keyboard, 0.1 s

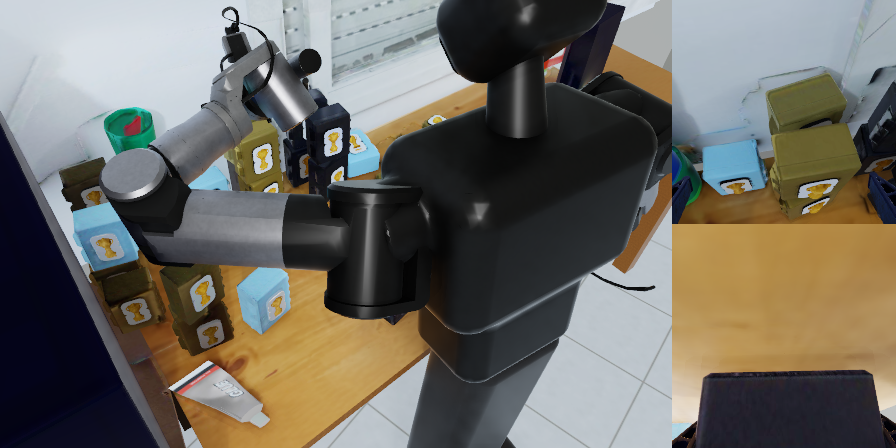R 165 957 743, -46 75 -47, 72 0 -70, 90. L -181 630 906, -35 58 74, 90 0 43, 102. Camera 992, 0 73 68, 100 0 0

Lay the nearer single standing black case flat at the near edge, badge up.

R> x41
